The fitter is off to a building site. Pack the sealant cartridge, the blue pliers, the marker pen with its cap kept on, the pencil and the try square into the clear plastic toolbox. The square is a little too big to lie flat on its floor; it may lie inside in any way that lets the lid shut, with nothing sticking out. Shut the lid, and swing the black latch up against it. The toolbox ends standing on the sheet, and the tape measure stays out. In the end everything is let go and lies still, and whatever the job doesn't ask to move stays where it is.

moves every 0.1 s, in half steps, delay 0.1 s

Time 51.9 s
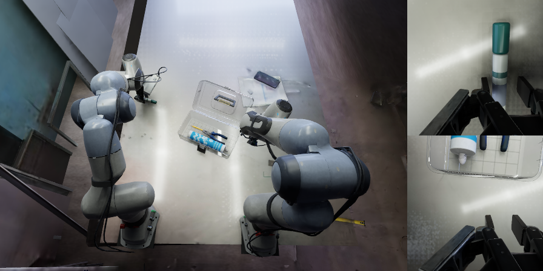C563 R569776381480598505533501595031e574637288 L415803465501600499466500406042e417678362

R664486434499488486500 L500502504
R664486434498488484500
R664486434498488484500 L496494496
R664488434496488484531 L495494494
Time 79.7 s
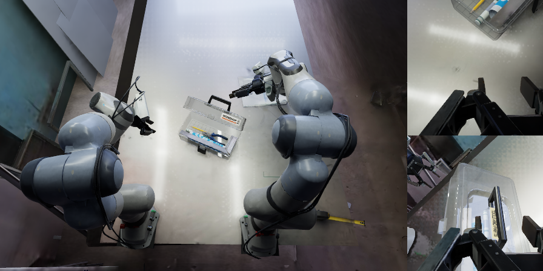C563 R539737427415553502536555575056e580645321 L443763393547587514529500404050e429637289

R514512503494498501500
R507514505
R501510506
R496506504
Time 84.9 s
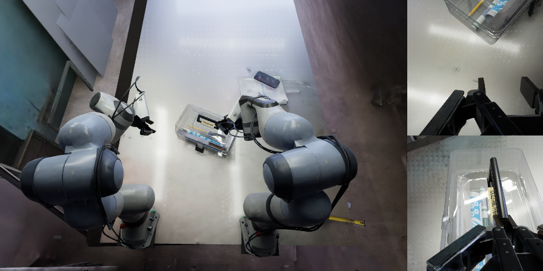C563 R522760397429563529544508589011e569637294 L443763393547587514529500404050e429637289

R503484494510498497490 L532528473503500490500
R504484496506498497539 L565556449508500477500
R504482496506498497539 L594582431511502469500
R504484496506498497539 L607604421513502467500
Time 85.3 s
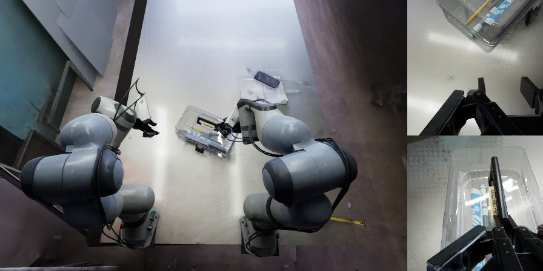C563 R521762395431565532544503590017e568637292 L449766390554583516530499405050e429637291

R502484496506498499527 L609616419513502469500
R513462491504500500515 L611618427513500469500
R523442486 L614616435511500469500
R548420473500500496500 L625600444511502467500
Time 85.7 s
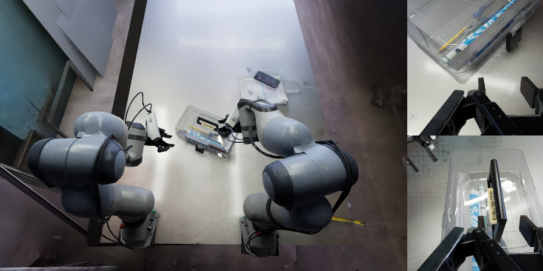C563 R522760395431565533544501590050e568637290 L466777381569570521530500405050e429637299

R568406459495500494500 L632586449511502467500
R601426440489500485500 L604586472508502479500
R625456424484502475500 L573594491505502491500
R640484414479502468500 L538574502
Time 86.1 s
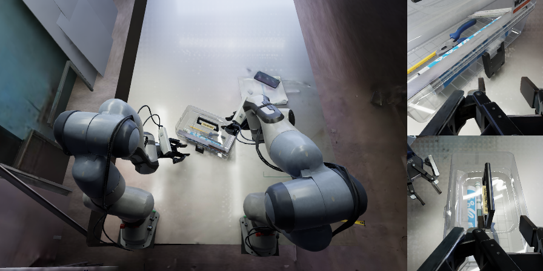C563 R532748391436569533543497590050e567638273 L487790373582552524529499404050e435643322

R644500410477502466500 L517552504
R644504414474502464500 L504530500
R643504418474504464500 L499514494
R622502432477504470538 L497506490503498506500
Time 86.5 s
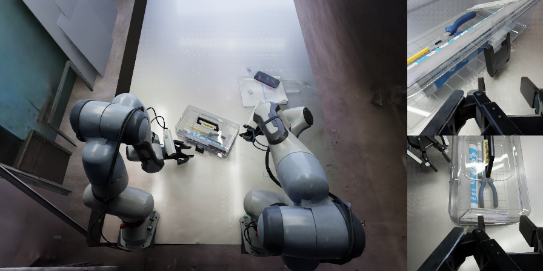C563 R554748379450583526542497591050e562642258 L491797375582552524529498404050e438648333

R601500442482504476538 L497504486
R563500462485504485537 L496504484
R536498474489502491525 L496504484
R517498484489502495513 L495500490
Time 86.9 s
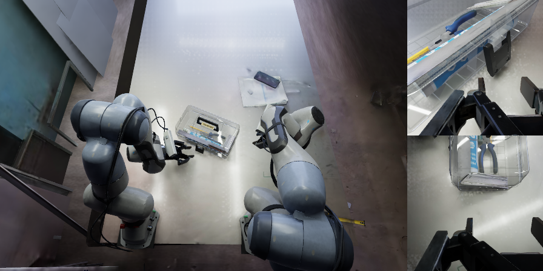C563 R568749373460589522543497590081e557645254 L491798374581552525530500404050e438648333

R511498487492502497500 L496496496
R509498489492502499500 L498494500
R509498489492502499500 L498492502
R509496491492502499500 L500492502
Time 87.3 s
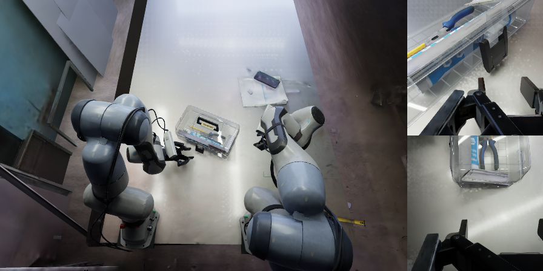C563 R568749372462590520543498590088e557645254 L491799373581554525529499404050e439648333

R506494497 L500492502
R504492502 L500494500
R502492504 L500496500
R500496504
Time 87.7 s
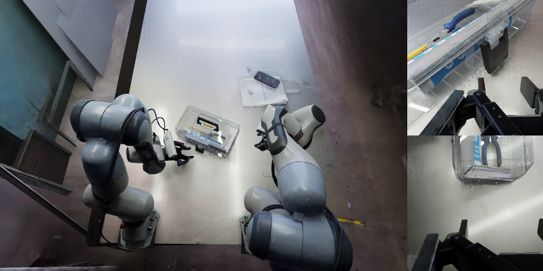C563 R569749370462591518544500590088e557645254 L491798373581553525529500404050e438648332

hold
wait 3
L512506517
L524512536
L536516541
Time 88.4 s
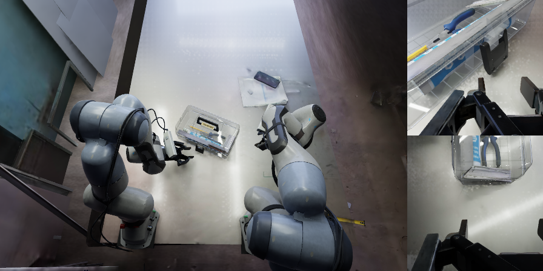C563 R569748371462591518544500590088e557645254 L491798374581553525530500405050e438648332

L546520542
L550526521
L553530503
L552530493
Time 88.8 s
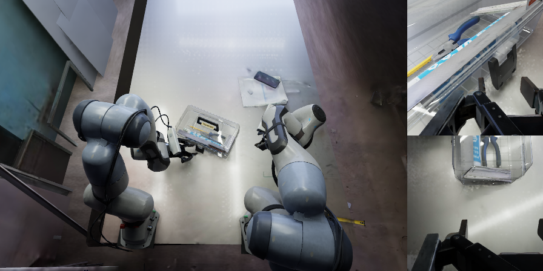C563 R569748371462591518544500590088e557645254 L496797377581553526530502405050e440648332

L553528491
L538526498
L528524501
L517520490
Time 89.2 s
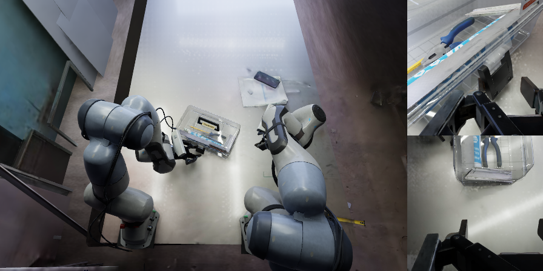C563 R569748371462591518544500590088e557645254 L501797375580554527532500405050e443648331

L508518481
L503512470
L498506460
L494494456
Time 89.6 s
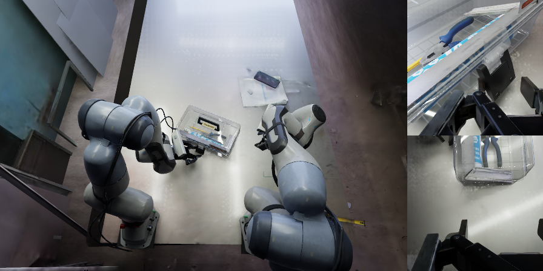C563 R569748371462591518544500590088e557645254 L501798374580554527532500405051e443648331

L494480456
L495462466504504496500
L497452474504504496500
L502444484504504496500
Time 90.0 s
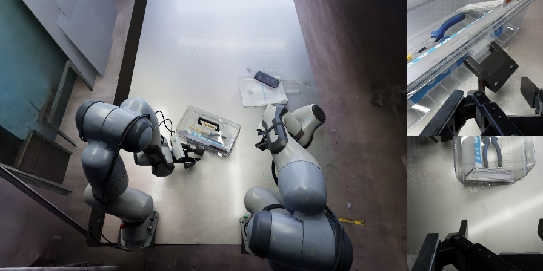C563 R569749371462591518544501590088e557645254 L499797369580555526531499405051e442646328

L505442491
L510444501
L513448509
L516456517
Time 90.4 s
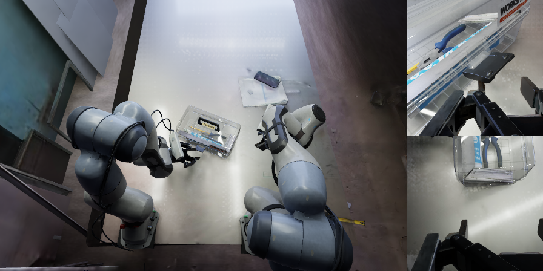C563 R569748371462591518544501590088e557645254 L499790369580554527532501405051e440642320

L518462522498506498500
L519474526498506498500
L519482532498506498500
L517490527498506500500
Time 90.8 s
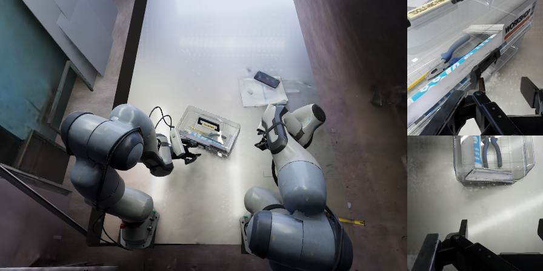C563 R569748371462591518544501590088e557645254 L501785372580553528532501405050e439641315

L516494523498506498500
L491488513498506498500
L464484503498506498500
L437480496498506498500
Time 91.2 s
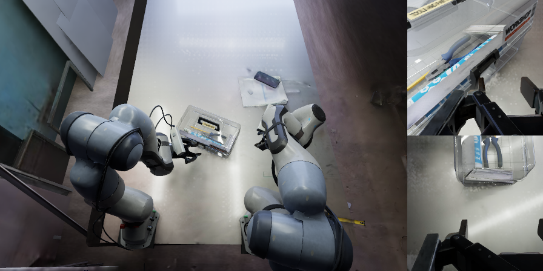C563 R569748371462591518544501590088e557645254 L501785372580554527532501405050e438640314

L416476486
L432478486
L461478488499502494500
L487480491499504494500
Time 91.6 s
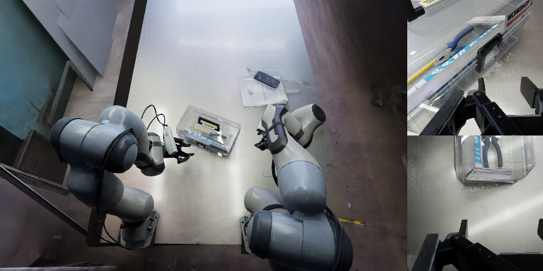C563 R569748371462591518544501590088e557645254 L491784371579555527531501405050e435639311

L499486494499504494500
L502488498497506494500
L502490498497506494500
L500492500499504494500
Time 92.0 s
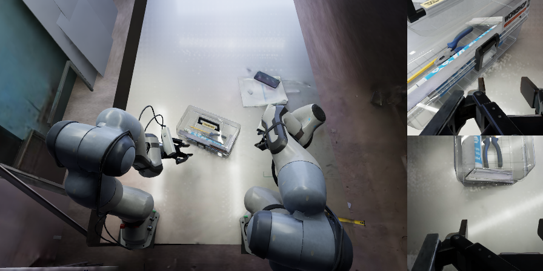C563 R569748371462591518544501590088e557645254 L490783370579555527531501405050e434639308

L496494504
L496498504
hold
hold
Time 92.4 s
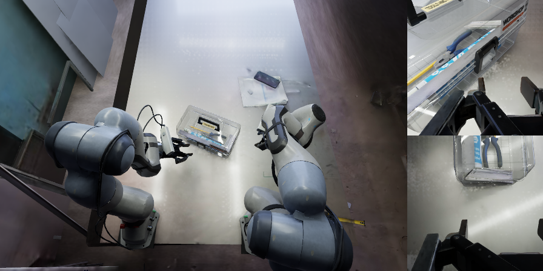C563 R569748371462591518544500590088e557645254 L490781371581553525530500405050e434638308

hold
hold
hold
hold
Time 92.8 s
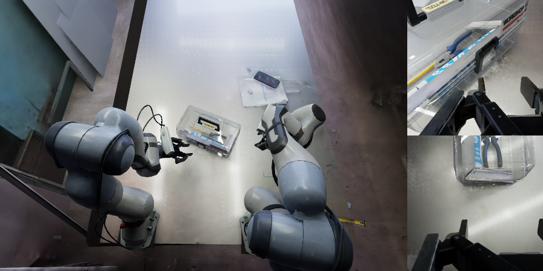C563 R569748371462591518544500590088e557645254 L490781371581553525530500405050e433638309

hold
hold
hold
hold
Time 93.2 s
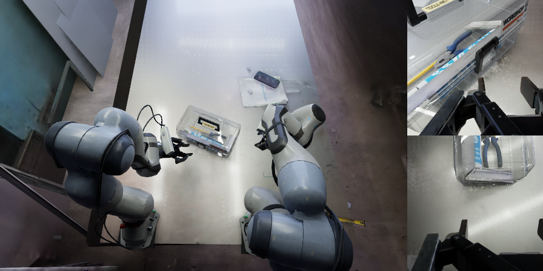C563 R569748371462591518544500590088e557645254 L490781371581553525530500405050e433638309

hold
hold
hold
hold
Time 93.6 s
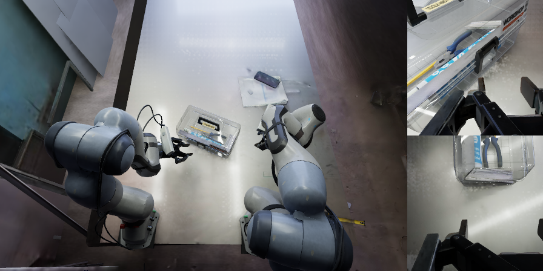C563 R569748371462591518544500590088e557645254 L490781371581553525530500405050e433638309

done
